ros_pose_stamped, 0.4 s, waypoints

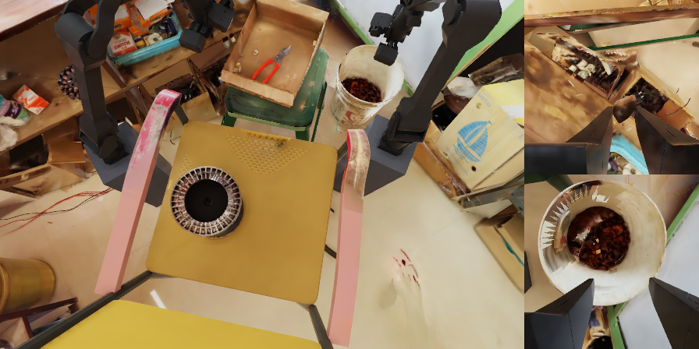R 347 -444 34, 16 -2 -99, 88 -45 15, 45. L 318 115 162, 15 -7 -99, -89 42 -17, 16. Camera -294 -11 903, 25 -1 -97, -3 -100 0
right_pose: {position: {x: 0.3475, y: -0.4442, z: 0.0336}, orientation: {x: 0.848, y: 0.524, z: 0.061, w: 0.050}}
right_gripper: {position: 0.0452}
left_pose: {position: {x: 0.3183, y: 0.1149, z: 0.1623}, orientation: {x: -0.534, y: 0.841, z: -0.070, w: 0.047}}
left_gripper: {position: 0.0155}

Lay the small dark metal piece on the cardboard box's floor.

right_pose: {position: {x: 0.3475, y: -0.4442, z: 0.0337}, orientation: {x: 0.848, y: 0.524, z: 0.061, w: 0.050}}
right_gripper: {position: 0.0449}
left_pose: {position: {x: 0.3235, y: 0.0005, z: 0.1837}, orientation: {x: -0.646, y: 0.749, z: -0.145, w: -0.036}}
left_gripper: {position: 0.0109}
